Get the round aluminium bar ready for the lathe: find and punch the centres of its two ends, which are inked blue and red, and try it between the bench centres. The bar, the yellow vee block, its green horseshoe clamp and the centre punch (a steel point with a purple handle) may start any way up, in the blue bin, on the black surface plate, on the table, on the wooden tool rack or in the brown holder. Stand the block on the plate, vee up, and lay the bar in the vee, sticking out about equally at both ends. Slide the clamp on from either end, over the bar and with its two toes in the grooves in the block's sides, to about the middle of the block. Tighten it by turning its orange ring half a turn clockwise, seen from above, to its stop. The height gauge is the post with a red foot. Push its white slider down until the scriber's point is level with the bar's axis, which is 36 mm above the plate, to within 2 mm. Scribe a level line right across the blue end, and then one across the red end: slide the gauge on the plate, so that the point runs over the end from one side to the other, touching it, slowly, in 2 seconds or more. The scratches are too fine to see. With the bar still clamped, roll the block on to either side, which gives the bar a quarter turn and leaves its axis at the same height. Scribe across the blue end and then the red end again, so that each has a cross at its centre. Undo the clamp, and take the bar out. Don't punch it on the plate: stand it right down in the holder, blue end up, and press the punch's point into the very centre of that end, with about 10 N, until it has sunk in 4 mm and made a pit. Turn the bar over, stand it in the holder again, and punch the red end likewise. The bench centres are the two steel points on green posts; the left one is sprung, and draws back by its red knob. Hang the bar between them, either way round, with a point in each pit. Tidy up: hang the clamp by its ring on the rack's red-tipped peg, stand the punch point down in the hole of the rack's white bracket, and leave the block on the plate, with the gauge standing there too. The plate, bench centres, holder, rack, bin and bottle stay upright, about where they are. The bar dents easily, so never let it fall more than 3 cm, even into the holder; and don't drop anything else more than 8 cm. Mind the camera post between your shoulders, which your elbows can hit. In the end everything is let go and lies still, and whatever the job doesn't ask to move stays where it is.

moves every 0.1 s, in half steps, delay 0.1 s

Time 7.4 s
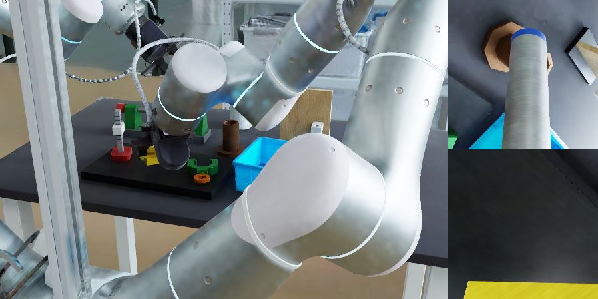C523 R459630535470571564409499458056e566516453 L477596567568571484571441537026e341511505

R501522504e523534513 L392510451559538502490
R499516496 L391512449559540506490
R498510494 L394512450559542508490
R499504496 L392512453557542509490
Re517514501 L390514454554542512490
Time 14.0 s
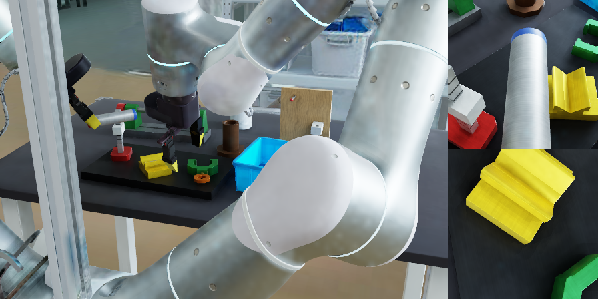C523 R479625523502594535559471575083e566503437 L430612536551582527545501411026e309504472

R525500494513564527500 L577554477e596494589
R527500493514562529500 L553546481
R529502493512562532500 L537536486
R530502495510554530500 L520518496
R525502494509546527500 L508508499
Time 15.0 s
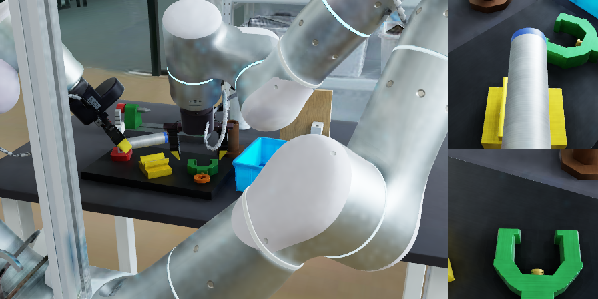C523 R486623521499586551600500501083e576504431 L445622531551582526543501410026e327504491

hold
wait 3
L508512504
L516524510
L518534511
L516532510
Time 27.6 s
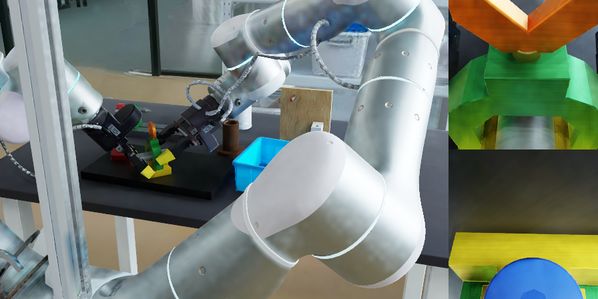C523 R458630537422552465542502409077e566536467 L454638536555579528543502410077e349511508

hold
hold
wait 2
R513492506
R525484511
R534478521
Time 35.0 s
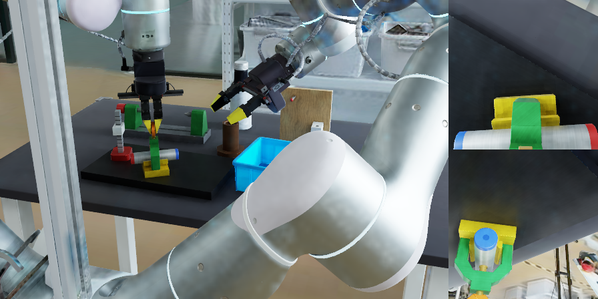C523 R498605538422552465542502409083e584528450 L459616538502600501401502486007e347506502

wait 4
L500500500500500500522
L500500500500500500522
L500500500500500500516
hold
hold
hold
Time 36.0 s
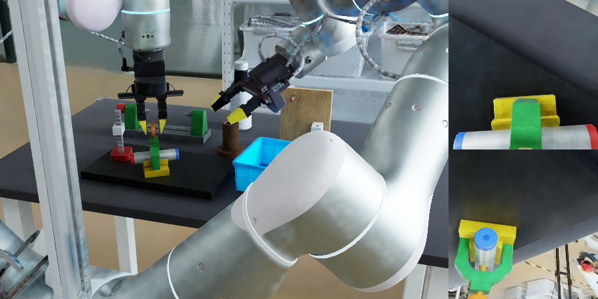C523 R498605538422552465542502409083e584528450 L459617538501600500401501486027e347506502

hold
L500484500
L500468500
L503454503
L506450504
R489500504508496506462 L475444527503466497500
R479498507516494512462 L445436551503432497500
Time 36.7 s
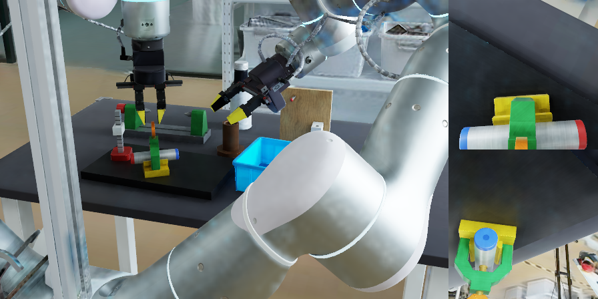C523 R498605539422552465542503409077e584528450 L458610538501600500402501481027e345504499

R461498510527494519476 L419446575503422497500
R450498508535490522494 L410462584504422494500
R427502501545486528500 L404476581503422497500
R410502506557486532500 L401482578501420497500
R394502503562488522500 L402484580501420496500
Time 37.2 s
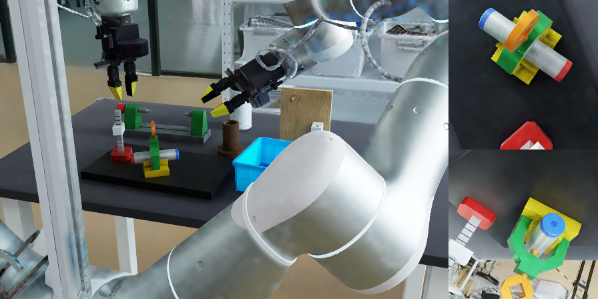C523 R488603546414546478544544422046e585530450 L439600554502600504437504422027e335500491

R387504503563490511500 L400486581501422496500
R383500496554486493500 L401490583501422496500
R384500493546486479500 L403490582501420496500
R391498493539484466500 L400490581500420494500
R402502490531482459500 L400490581500422494500
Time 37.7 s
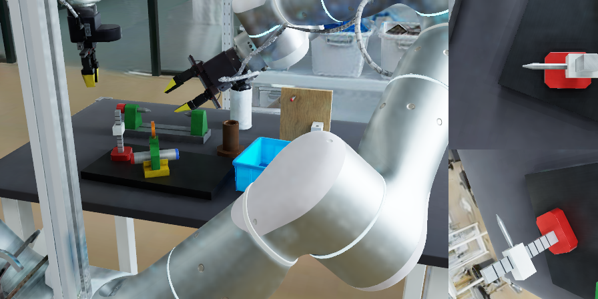C523 R466602554417555499550575458046e578527453 L417597573502600505505505400027e328500486

R415504492523482455500 L398490581501420496500
R427506494518484452500e378432506 L401490583501422496500
R438508497514484453500e377442504 L414488572500432494500
R444506501512484454500 L423490561500442494500
R449498512510486455500 L443492546501458496500
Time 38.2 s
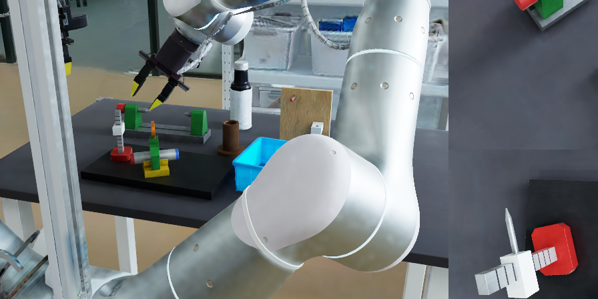C523 R451603554444583501581555478046e552513455 L395595591503600507566503425027e324501485

R450496514510486453500 L458494533499470498500
R446494515507482451500 L480496517499486498500
R444496514505480450500 L494498508
R449494517505484458500
R452496515504486467500
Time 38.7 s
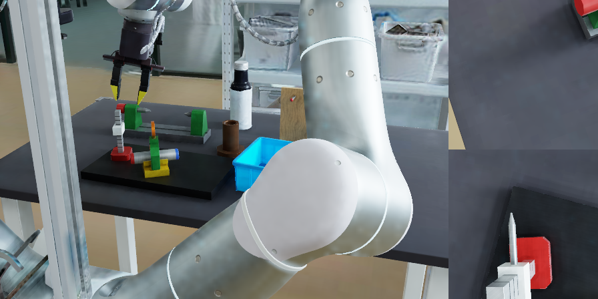C523 R442602556483599500598517494046e525509457 L388594596504600507579502438027e324502485

R465498509501490479500
R474500511501494485500
R487502506501498491500
R491502505
R496502499
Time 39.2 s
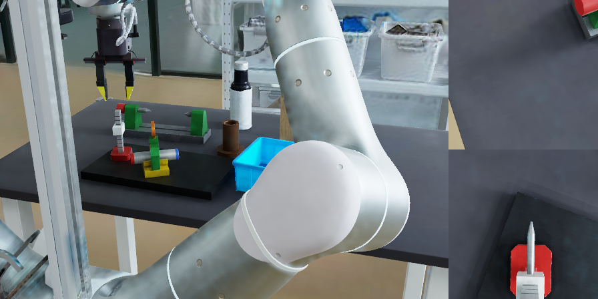C523 R437602558499600500600501500046e510513458 L388594597504600507579502438027e324502486

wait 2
R498526501
R499552503
R503564495
R507566489
R505558490
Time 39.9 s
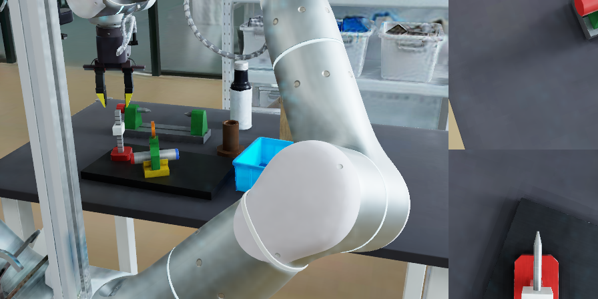C523 R436608560498600502600502500046e509514460 L388594597504600507579502438027e324502486

R504550492
R505546490
R505544490
R503536491
R503528491
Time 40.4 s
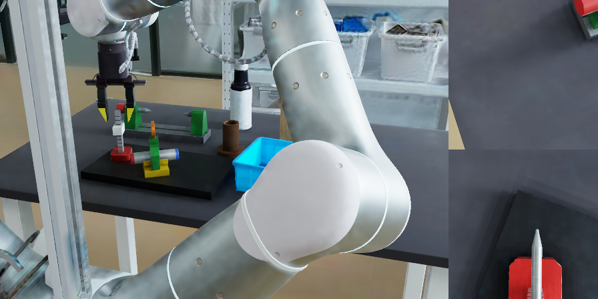C523 R436616560498600502600502500046e509516461 L388594597504600507579502438027e324502486

R502520493
R502514493
R502512493497500499470
R503510495499500498470
R503508495499500498483
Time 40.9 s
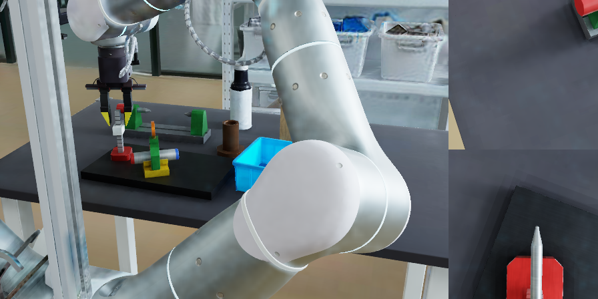C523 R436618559499600501600501500028e508517462 L388594597504600507579502438027e324502486

R502508493498498501495
R502508493498498501495
R503506495499500498495
R501504496500500500505
hold
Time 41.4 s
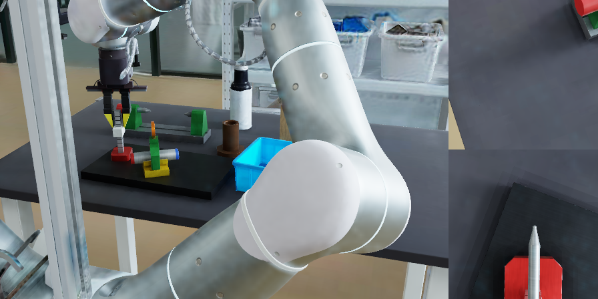C523 R436619559499600501600501500022e509517462 L388594597504600507579502438027e324502486

hold
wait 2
R498502501
R498506501
R500516500
R500526500
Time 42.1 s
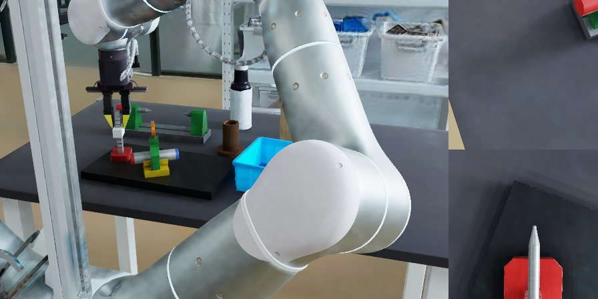C523 R436620559499600501600501500022e509517462 L388594597504600507579502438027e324502486

R502534499
R502538499
R502534499
R502532499
R502524499
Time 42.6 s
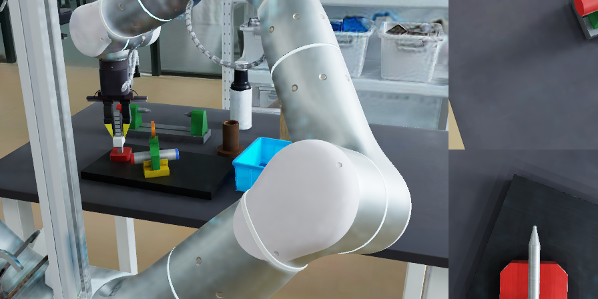C523 R436626559498600501600502500022e508519463 L388594597504600507579502438027e324502486

R502520499
R502512499
R502510499
R502506499
R502506499
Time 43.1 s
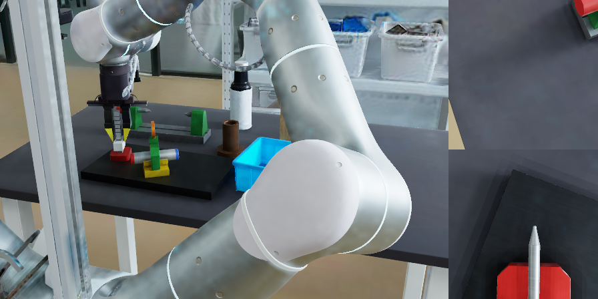C523 R436628559499600501600501500022e508520464 L388594597504600507579502438027e324502486

R502506499
R502506499
R502504499
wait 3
R500502500
R500504500
hold
hold
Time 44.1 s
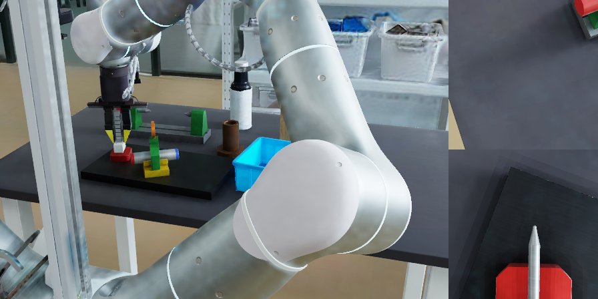C523 R436629559499600501600501500022e508520464 L388594597504600507579502438027e324502486

hold
hold
R500500500500500500514
R500500500500500500508
hold
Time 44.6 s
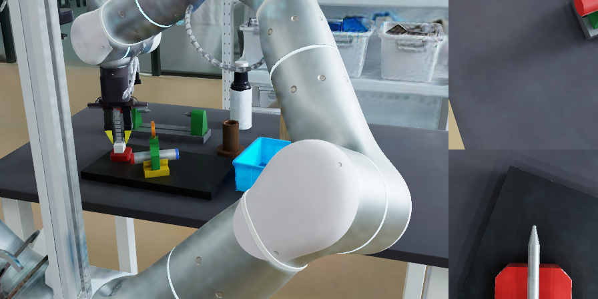C523 R436630559499600501600501500028e508520464 L388594597504600507579502438027e324502486

hold
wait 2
R498468501
R498438501
R494434506
R490442514
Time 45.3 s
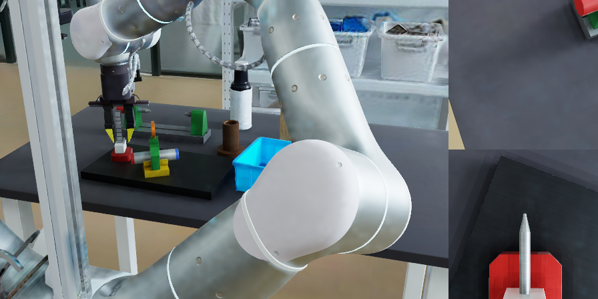C523 R437626557500600499600500500030e508519463 L388594597504600507579502438027e324502486

R495464510
R496476506
R497484505
R496488506
R496490506501500502469
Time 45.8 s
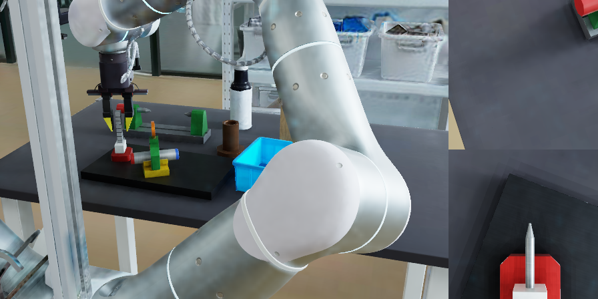C523 R437621558500600500600500500030e509517462 L388594597504600507579502438027e324502486

R496492506501500502469
R496490506503500501483
R496490506503500501489
R496492506501500502488
R497492505500500500489
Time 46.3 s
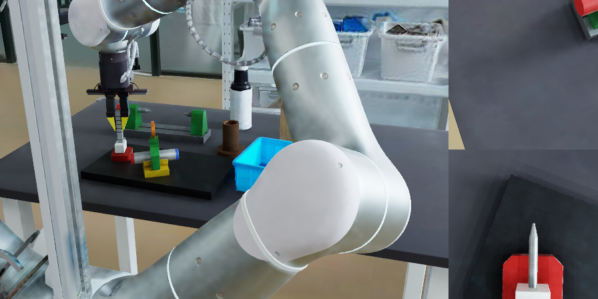C523 R437621558500600500600500500012e509517462 L388594597504600507579502438027e324502486

R497492505
R497492505
R497494503
R499496503
hold
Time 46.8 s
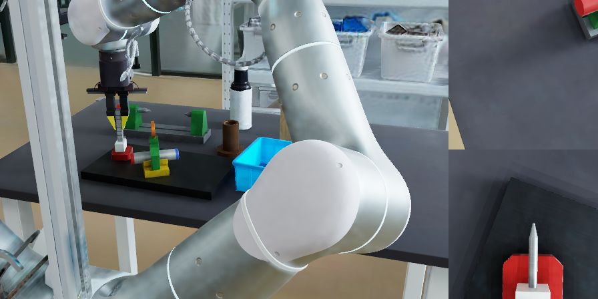C523 R437620559500600500600500500012e508517462 L388594597504600507579502438027e324502486

hold
hold
R499490498
R499480498
R526456523503478501490
R555436547503454501490
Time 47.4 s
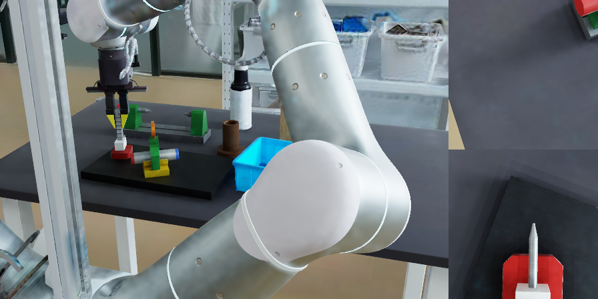C523 R437618558500600500600500505012e510517462 L388594597504600507579502438027e324502486

R589438541501452504490
R609452524501456504490
R620472493499454503490
R619490470496452499490
R618500455496450499490
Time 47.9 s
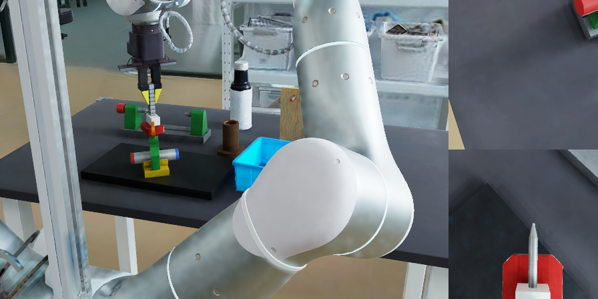C523 R458606564499600501587500550012e527513460 L388594597504600507579502438027e324502486

R616504450498450501490
R611512439498450501490
R608518431497450499490e605478447
R601530421496450499490e599482443 L513500489500494500516
R594536415497450499490 L525502479500490500516
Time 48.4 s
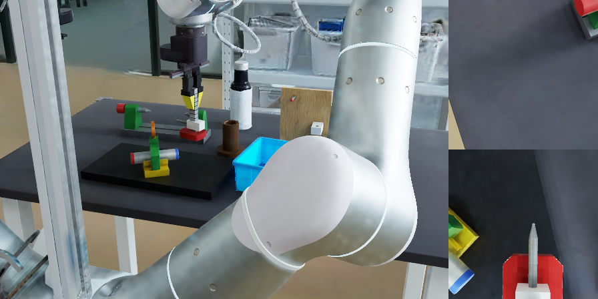C523 R484606553499600501552500585012e552508451 L388594596504600507579501439031e324501485

R568552404497450499490 L544504461498488501509
R544566395496450499490 L555506449496484501500
R520560424496470499490 L571508435496480501500
R508546460496492499490 L587510424496476501500
R504528486 L595514417496478501500
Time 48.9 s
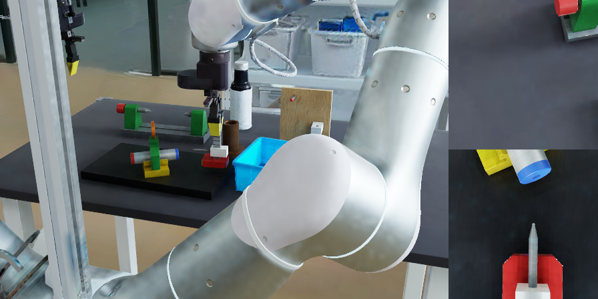C523 R495617537499600500518500598012e568507442 L401595586503600506590500456043e326500484

R501520491 L594514415496478501500
R501518489497500499514 L592512415496476501500
R501514489497500499513 L593512417496476501500
R501512491501500510509 L595512417497476503500
R499512492502500520500 L594512415497478503500
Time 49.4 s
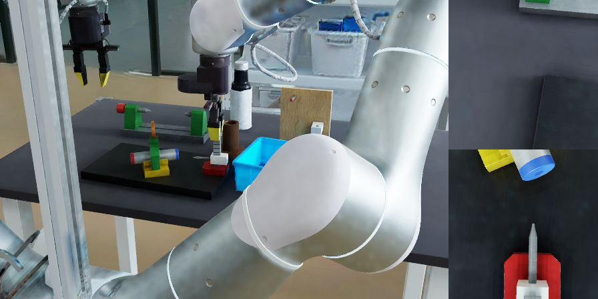C523 R495618537498600501518499598022e570508442 L423598567501600503598500482043e332497484

R506514485504500537500 L596510414496478501500
R506514485506500551500 L594510415496476501500
R513516481506502557500 L593512417497476503500
R515520481504502558500 L593512417497476503500
R512522479502502544500 L583510425499480503500
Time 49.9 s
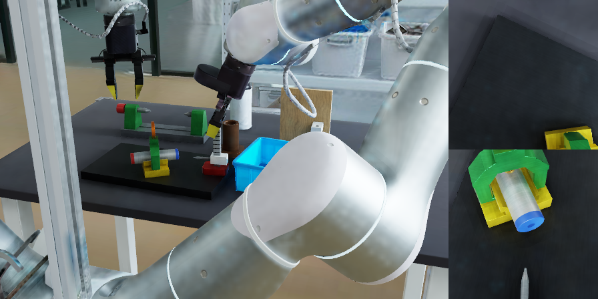C523 R493617538459591509517498599023e584515436 L445600548499600500600501510043e343494485

R508520480499504530500e543534484 L569510435499486503500
R498512482499500515500e518514492 L550508452499490503500
R497510484 L536506467498492501500
R496508489 L520502483
R496508489 L506502494
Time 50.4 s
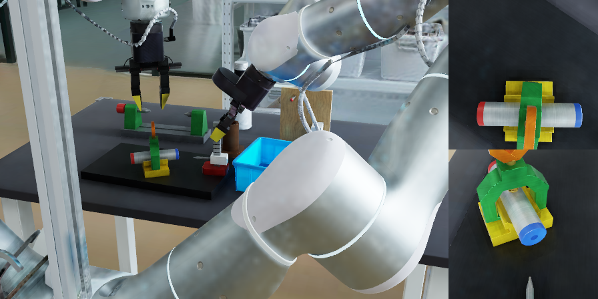C523 R494618537443581511518499598023e593521433 L459601536498600499598502522043e352493486

R498510488
R499508490
R500506494
hold
hold
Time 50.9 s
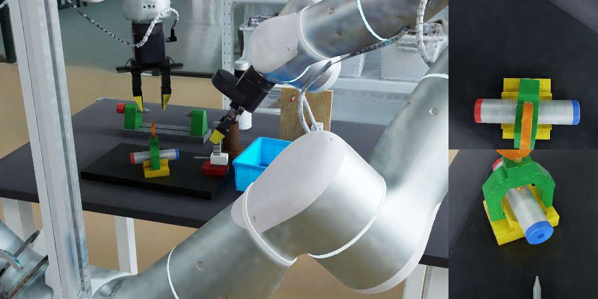C523 R494619536443581510518500598023e593521433 L460602535499600499597502522043e353493486

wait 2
R500508500500500500517
R500514500500500500517
R503532501499500498509
R503548501
R502556499
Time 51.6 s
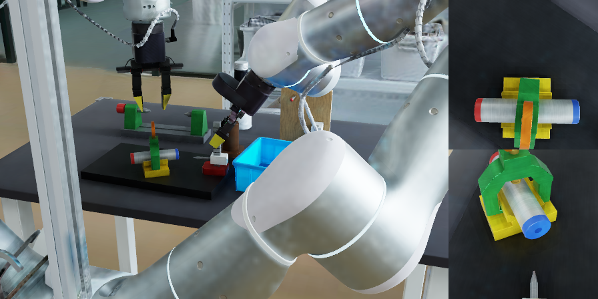C523 R494622536443581511518499598038e593522434 L460602535499600499597502522043e353493486

R501556497
R501542497
R499532498
R500514500
R499504498
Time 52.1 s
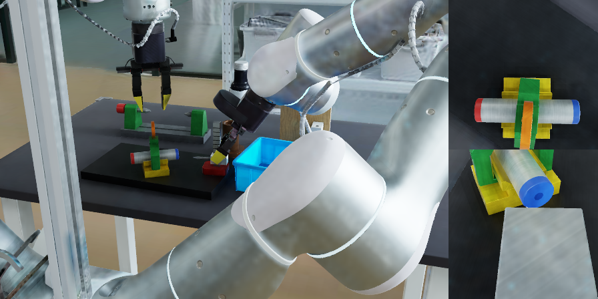C523 R495631536443582510518500598038e592525438 L460602535498600499597502522043e353493486

hold
hold
R498498501500500500478
R498498501500500500478
R498500501500500500487
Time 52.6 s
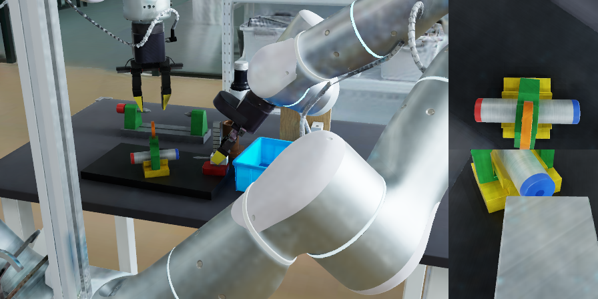C523 R495631536443582510518500598026e592525439 L460602535498600499597502522043e353493486

R500500500500500500495
R500500500500500500495
R500500500500500500495
R500500500500500500505
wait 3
R500498500
R498496501
R498496501
R501494502
R501494502
R501492504
R501492504
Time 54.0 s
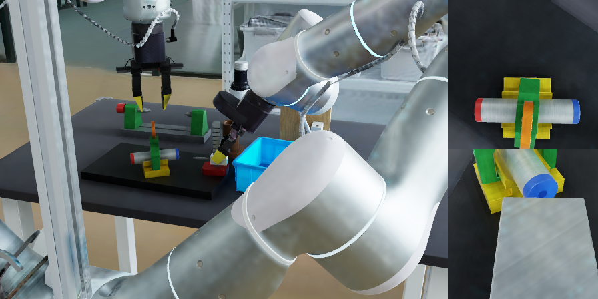C523 R495631536444582510518501598022e592525438 L460602535498600499597502522043e353493486

R499494504
R500494506
R501494504
R501496504
R501496504
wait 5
R501498502
L497514505
L497530509
R501498502500500500514 L491554518
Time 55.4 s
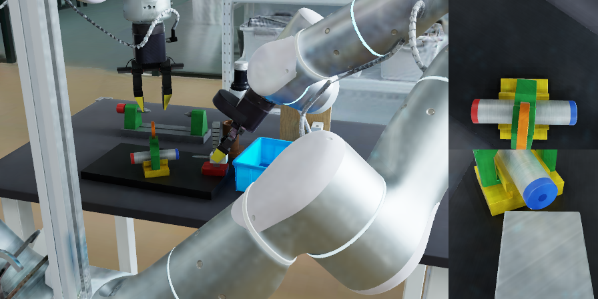C523 R495631536443582510518500598022e592525438 L460602536499600499597501522043e353493486

R501498502500500500510 L488568523
R500486500500500500505 L489568512
R499478496 L492562502
R497462499 L495556497
R496456501 L495554497
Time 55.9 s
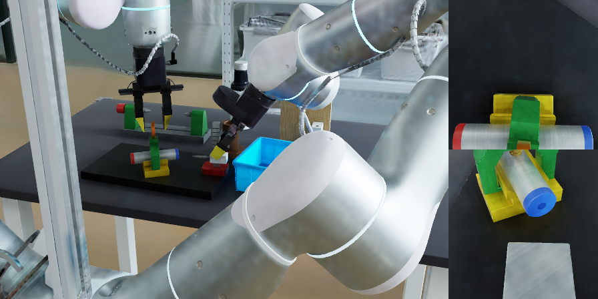C523 R495627536443582510518501598032e592524437 L459616539499600499597501522043e357496492

R497458503 L493550498
R497466503 L495544497
R498476501 L496532499
R500484500 L496522499
R502496499 L498512501
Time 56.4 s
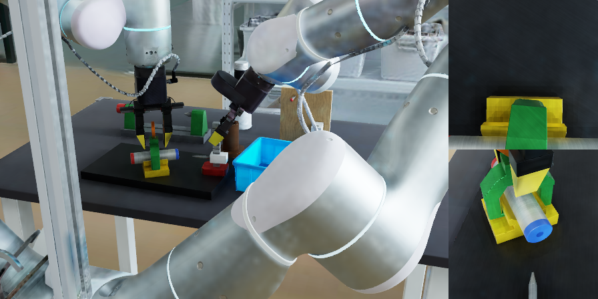C523 R494619536443582510518500598032e593521434 L459626539499600499597501522043e360499495

R502504499 L498506501
R499506498500500500468 L498502501501500502460
R499506498500500500468 L499500503503500501460
R501506496498500501482 L499500503502500499471
R501506496498500501489 L499500503500500500481
